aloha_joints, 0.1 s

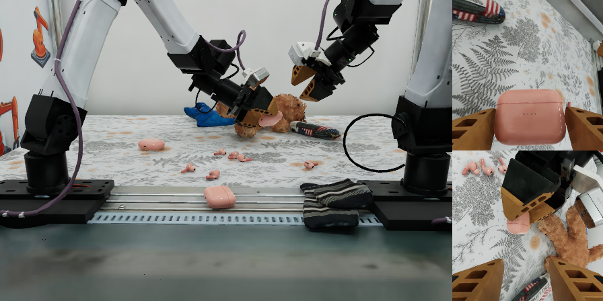R joints 11 79 51 -30 -36 -103, 306 -150 151, 31 66 -68, 71 31 63, 39. L joints -37 119 72 -2 45 1, 324 -77 81, -3 -85 -52, -79 -30 54, 60. Camera -617 -5 263, 96 3 -27, 3 -100 0
[-0.638, 2.070, 1.257, -0.040, 0.781, 0.013, 0.65, 0.187, 1.387, 0.897, -0.520, -0.635, -1.802, 0.42]

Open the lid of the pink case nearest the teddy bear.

[-0.615, 2.071, 1.290, -0.106, 0.956, -0.085, 0.54, 0.218, 1.412, 0.877, -0.451, -0.595, -1.740, 0.42]
